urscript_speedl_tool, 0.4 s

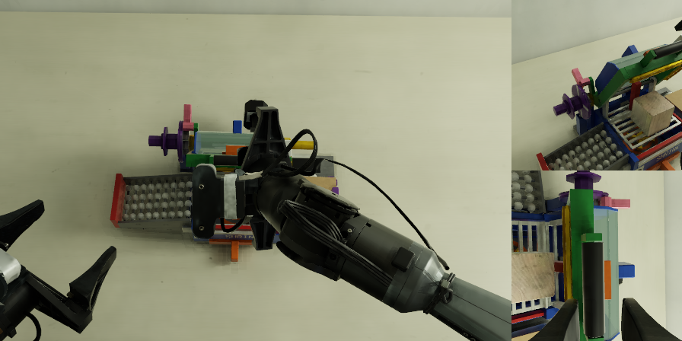R 11 596 281, -27 73 62, 1 -64 76, 26. L -187 574 179, 49 32 81, 86 1 -52, 99. Camera 849, 3 91 42, 100 -4 0

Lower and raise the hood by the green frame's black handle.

speedl(in_tool([0.000, 0.000, 0.026, 0.00, 0.00, 0.00]), a=5) # right
rq_move(192) # right
speedl(in_tool([0.000, 0.000, 0.000, 0.00, 0.00, 0.00]), a=5) # left
rq_move(0) # left
